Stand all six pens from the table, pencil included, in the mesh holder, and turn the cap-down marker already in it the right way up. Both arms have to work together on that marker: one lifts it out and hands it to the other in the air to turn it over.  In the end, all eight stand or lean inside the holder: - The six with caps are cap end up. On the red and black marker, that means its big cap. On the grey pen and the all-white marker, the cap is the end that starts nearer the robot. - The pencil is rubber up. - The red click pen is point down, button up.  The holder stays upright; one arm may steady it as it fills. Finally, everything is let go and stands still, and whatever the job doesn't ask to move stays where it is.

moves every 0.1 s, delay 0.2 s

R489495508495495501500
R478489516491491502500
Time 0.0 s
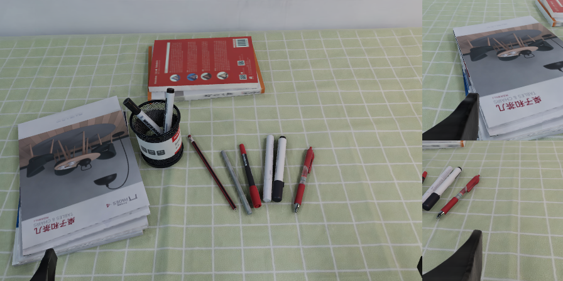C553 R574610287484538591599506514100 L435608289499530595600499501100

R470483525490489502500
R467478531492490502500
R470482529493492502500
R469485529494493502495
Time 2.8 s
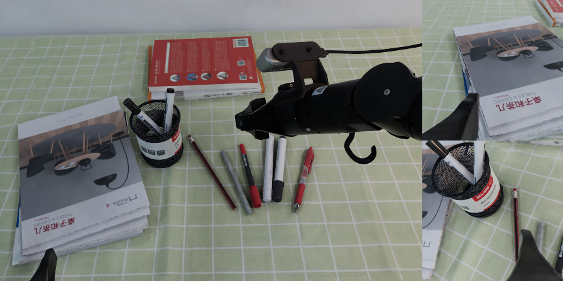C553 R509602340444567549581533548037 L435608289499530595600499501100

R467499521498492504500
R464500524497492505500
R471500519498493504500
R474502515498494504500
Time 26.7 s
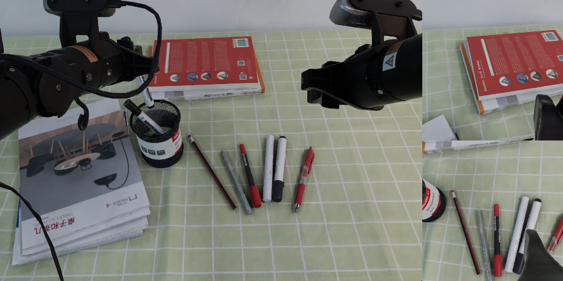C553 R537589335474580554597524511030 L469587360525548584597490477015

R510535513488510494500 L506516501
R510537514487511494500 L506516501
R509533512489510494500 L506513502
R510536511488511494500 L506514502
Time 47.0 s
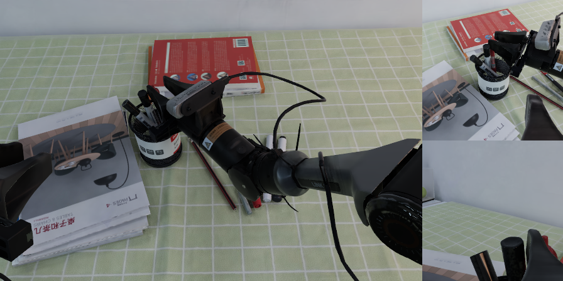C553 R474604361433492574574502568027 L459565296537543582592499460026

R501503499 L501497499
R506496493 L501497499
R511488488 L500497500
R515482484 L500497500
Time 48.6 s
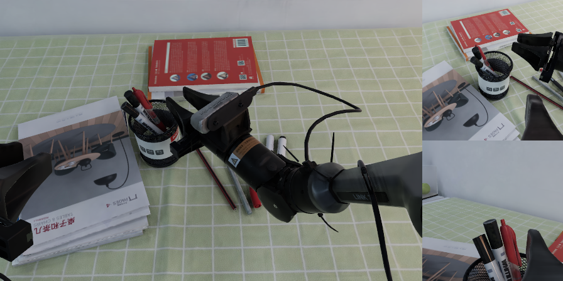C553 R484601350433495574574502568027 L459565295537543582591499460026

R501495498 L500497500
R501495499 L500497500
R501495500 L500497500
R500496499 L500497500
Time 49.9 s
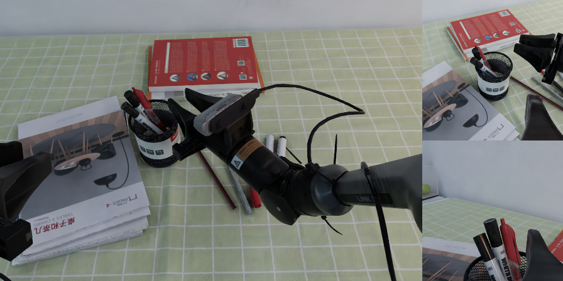C553 R485601349433494574574502568027 L459565296537543582592499460026

R500497500
R500498500
hold
hold
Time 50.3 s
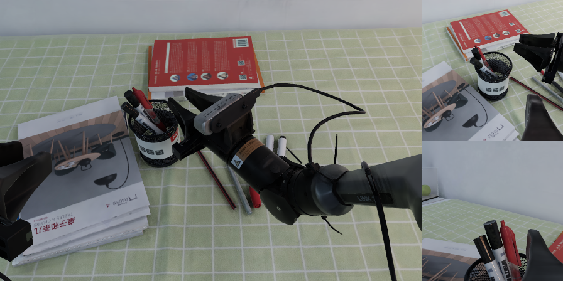C553 R485600349433494574574502568027 L459565295537543582591499460026

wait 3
R498498513493503496500
R495498526486505492500
R496500531480506489495
R500502529478506488495
R507507523477505488495
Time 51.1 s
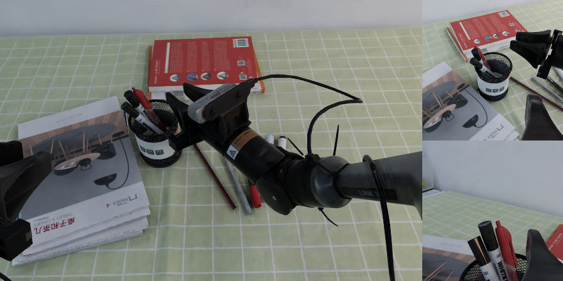C553 R483600353434503575576504565026 L459565295537543582591499460026

R512509518476505488500
R517511511476505488500
R520511506475505488500
R522512500476504488500
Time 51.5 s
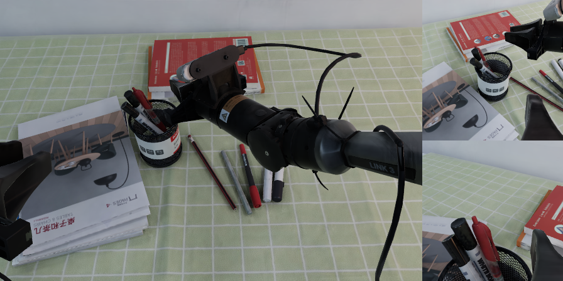C553 R486602360442534574580509559020 L459565295537543582591499460026

R524512496476503488500
R524514491476502488500
R525515489476503488500
R522519485476502488500
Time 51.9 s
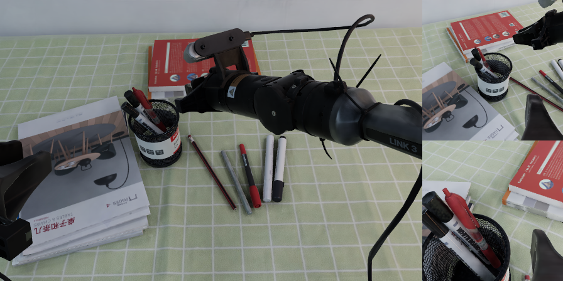C553 R492606359450559564584514552020 L459565295537543582591499460026

R520522483476502489500
R511530482476501490500
R505537483478500491500
R501536485481500493500
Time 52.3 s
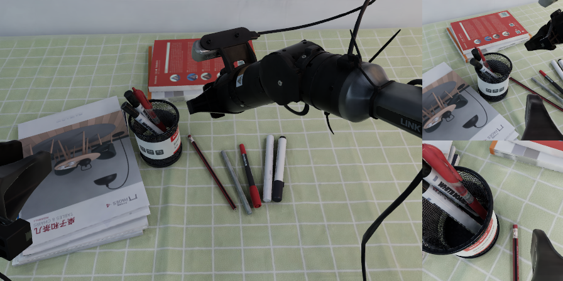C553 R498611353459578547586516548020 L459565295537543582591499460026

R498531489486500495500
R496524493491500498500
R494520495494500499500
R494517495495501499500
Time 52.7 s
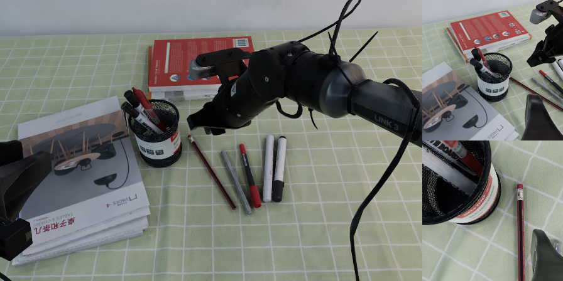C553 R498621349464587533587518546020 L459565295537543582591499460026

R495514496496501499500
R495511496496500499500
R496511497497500499500
R496511497497500499500
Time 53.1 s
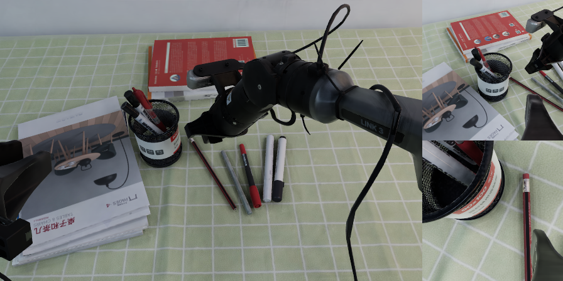C553 R497626348465588531587519545020 L459565295537543582591499460026

R496511497496500499500
R496509498497500500500
R497506498
R498504498
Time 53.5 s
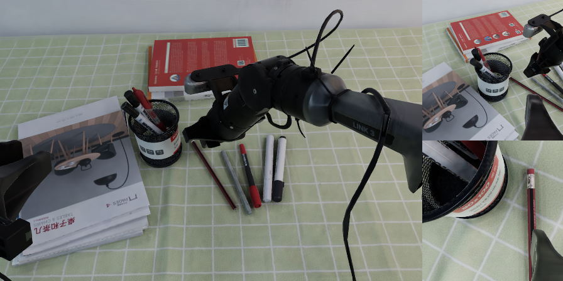C553 R496628348465589529587520545020 L459565295537543582591499460026

R499504498
R499504499
R499504499
R499504499
R499504499
R499504499
R499503499
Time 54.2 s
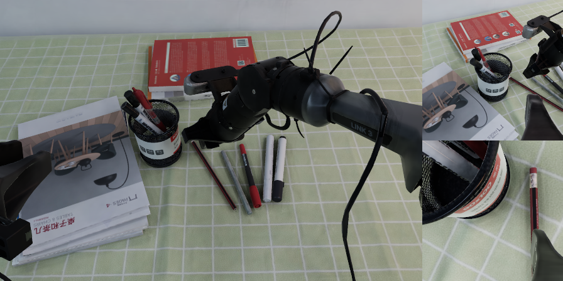C553 R496629348465589528587520545020 L459565295537543582591499460026

hold
hold
hold
hold
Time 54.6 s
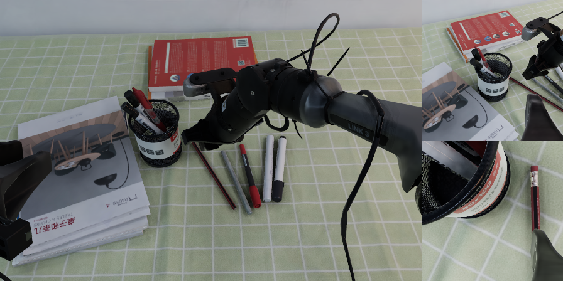C553 R496629348465589528587520545020 L459565295537543582591499460026

hold
R498505499
R496510498
R495514498
R495515499
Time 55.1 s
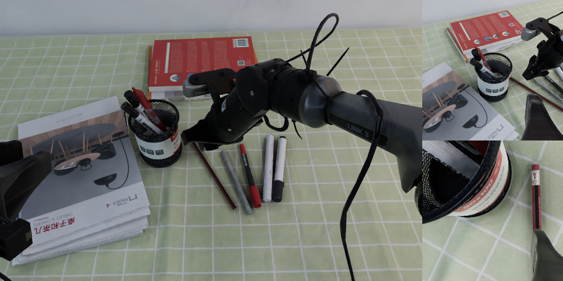C553 R495630347465590527587520545020 L459565295537543582591499460026

R498511500
R499511499
R500511499
R500511499
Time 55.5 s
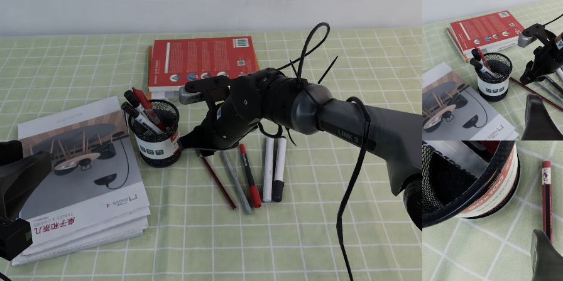C553 R493633347465590527587520546020 L459565295537543582591499460026

R500512499
R500512498
R500512498
R500510499
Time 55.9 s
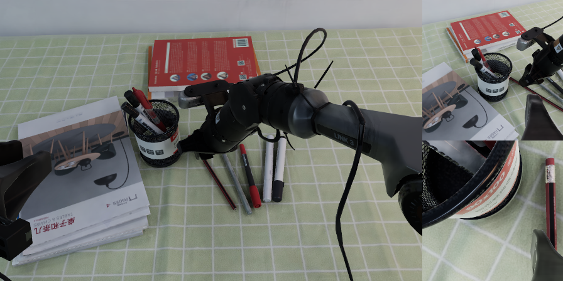C553 R493636347465589527587520546020 L459565295537543582591499460026

R501507499
R501505499
R501503499
R501503499
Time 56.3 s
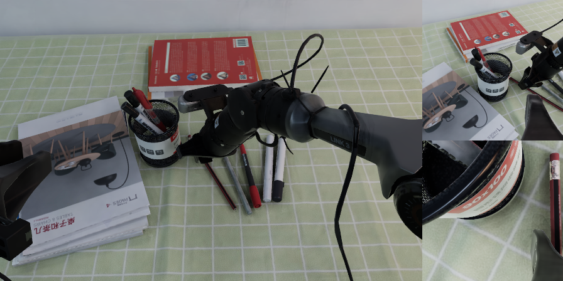C553 R493637347465590527587520545020 L459565295537543582591499460026

R502503499
R502503500
R502503500
R502503500
R502503500
R502503500
R502503500
R501502500
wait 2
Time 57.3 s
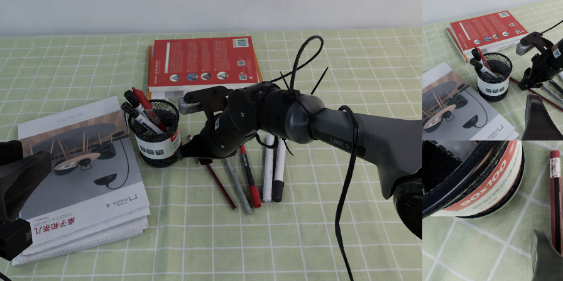C553 R493638346465590527587520545020 L459565295537543582591499460026

hold
R500500500500501500495
R500500500500501500495
R501500500500500500492
R501500500500500500493
R501501500500500500495
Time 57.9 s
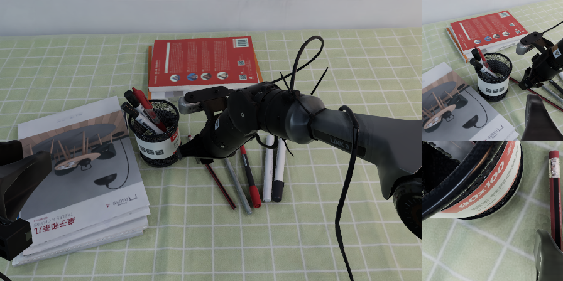C553 R493638346465589527587521544013 L459565295537543582591499460026

R500500500500500500495
R500500500500500500495
R500500500500499500495
hold
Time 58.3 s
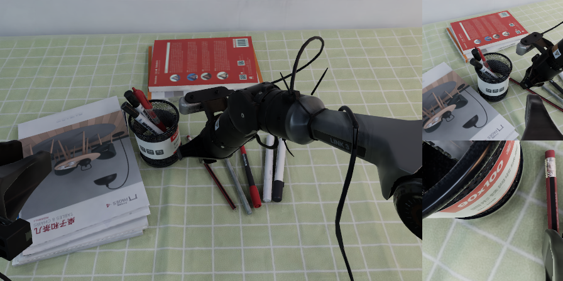C553 R493638346465589527587521544004 L459565295537543582591499460026

hold
hold
R500488499501499499506
R501475499
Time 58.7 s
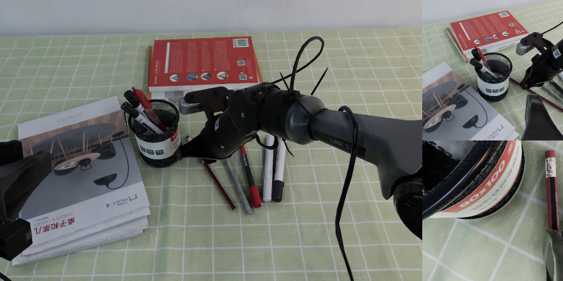C553 R493638346464589527587521544004 L459565295537543582591499460026

R510464516505503501500
R517454535510507504500
R522448549515510506500
R526446556518511507500
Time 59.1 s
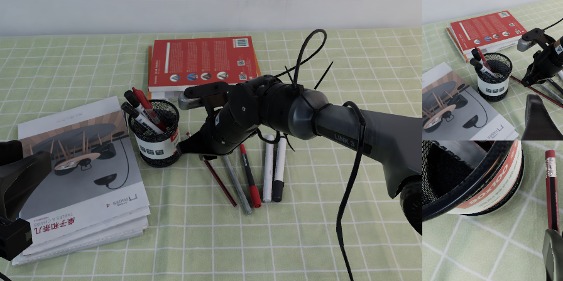C553 R494632348464589530588521544004 L459565295537543582591499460026

R519441556521510508500
R513437553523508509500
R501435546524506511500
R493433540525504511500
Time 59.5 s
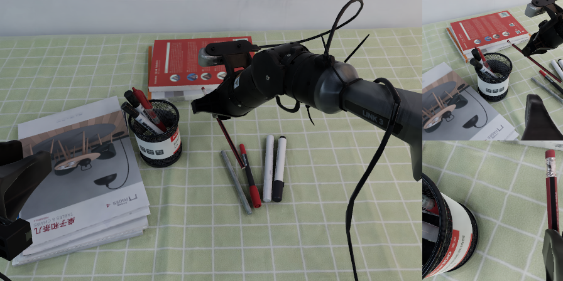C553 R500620363463580546590520538004 L459565295537543582591499460026

R482434531525501512500
R474434524524499513500
R466436515524497513506
R460439507523496513500
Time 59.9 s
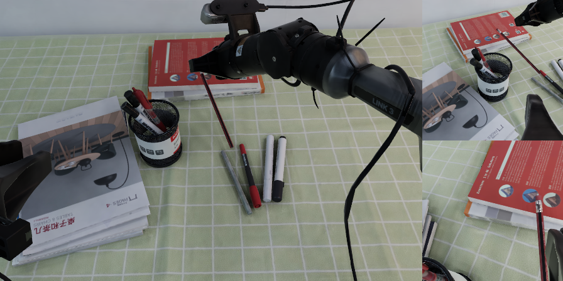C553 R497601376456559567589521540000 L459565295537543582591499460026

R500500500500500500500
R500500500500500500500
R505504501
R501494503
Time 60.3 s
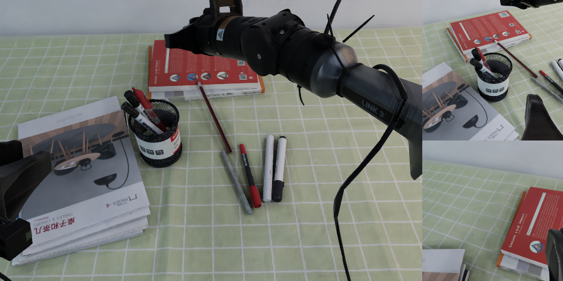C553 R489593377451549572587522545000 L459565295537543582591499460026

R501493502
R501493502
R501493502
R501494502
R501494502
R501493502
R501494502
R501495501
R501495501
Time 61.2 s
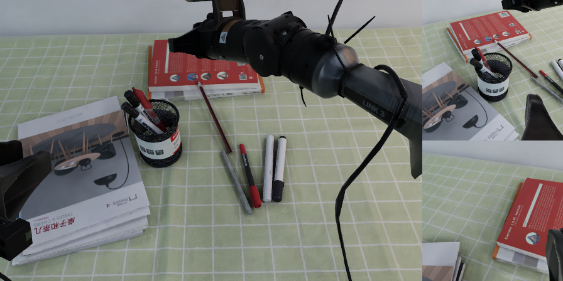C553 R489593377450548572587522545000 L459565295537543582591499460026

R501495502
R501495501
R501495501
R501495501
R501495501
R501495501
R501495501
R501495501
R501496501
R501496501
R501496501
R501496501
R500496501
R501496501
R501497501
hold
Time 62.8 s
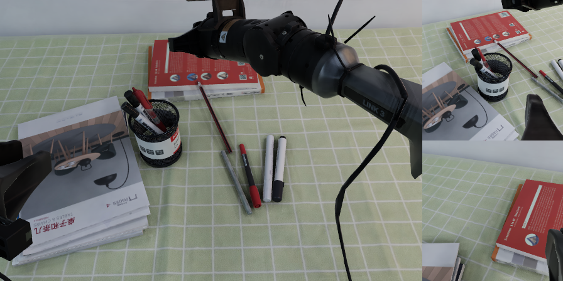C553 R489592378450548573587521545000 L459565295537543582591499460026

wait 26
R504515500494500497530
R507530501487500495530
R508534501486500494519
R511545500483499493500
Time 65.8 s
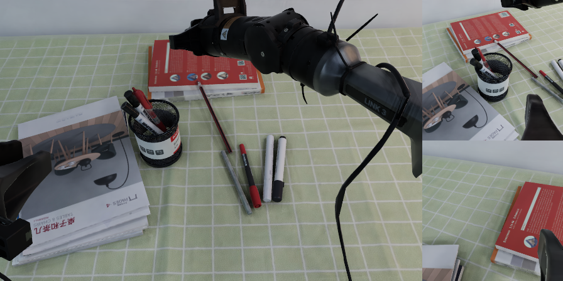C553 R490592378451550572587522545027 L459565295537543582591499460026

R513551499481498492500
R512545498483498493500
R513546497482497494500
R513544497483497494500
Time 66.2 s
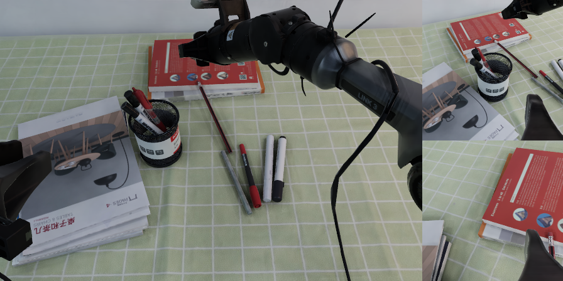C553 R494604379454564562588523541029 L459565295537543582591499460026

R513543497484497494500
R510534496488498495500
R504530496491499497500
R498526496493499498500
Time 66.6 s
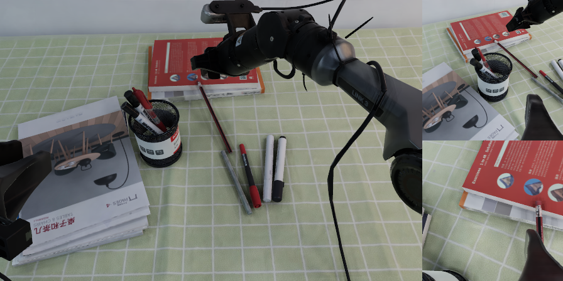C553 R499615379456574550588525540029 L459565295537543582591499460026

R496525497494499499500
R497524497494499499500
R497522496495499499500
R497520496496499499500
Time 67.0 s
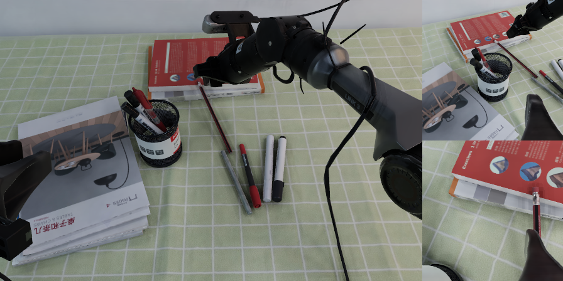C553 R498620379456577547588526539029 L459565295537543582591499460026

R498518497496499499500
R497518497496499499500
R497517497496499499500
R498515496496499499500
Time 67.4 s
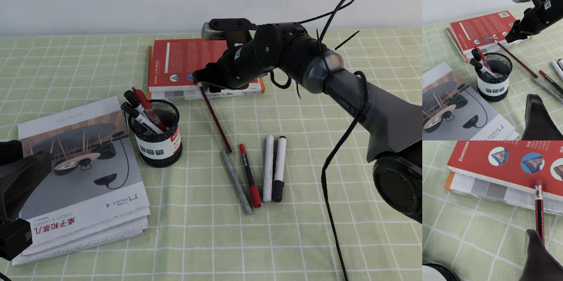C553 R498623379456577546588526539029 L459565295537543582591499460026

R499513495496499499500
R499510495497499499500
R500509495497499499500
R500509496497499499500
